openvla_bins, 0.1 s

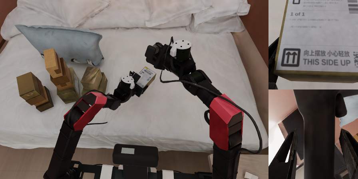R 91 -173 675, -44 -58 68, -39 81 43, 44. L 37 -39 869, 53 -40 74, 78 57 -25, 80. Camera 919, -2 -52 -85

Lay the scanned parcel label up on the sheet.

128 128 128 128 128 128 0 134 133 128 127 130 131 99
